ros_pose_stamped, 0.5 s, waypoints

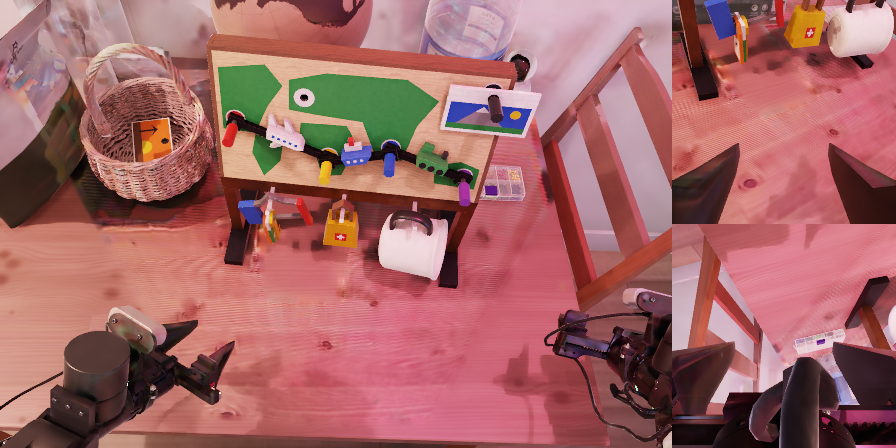R 279 -371 124, 68 4 -73, 16 97 20, 86. L 259 146 130, 66 -55 -51, -52 -83 22, 64. Camera 0 4 849, 52 -3 -85, -1 -100 3
right_pose: {position: {x: 0.2786, y: -0.3713, z: 0.1242}, orientation: {x: 0.110, y: 0.923, z: 0.063, w: 0.363}}
right_gripper: {position: 0.0859}
left_pose: {position: {x: 0.2589, y: 0.1455, z: 0.1299}, orientation: {x: 0.848, y: -0.190, z: 0.440, w: 0.226}}
left_gripper: {position: 0.0640}

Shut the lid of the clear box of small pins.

finished: true
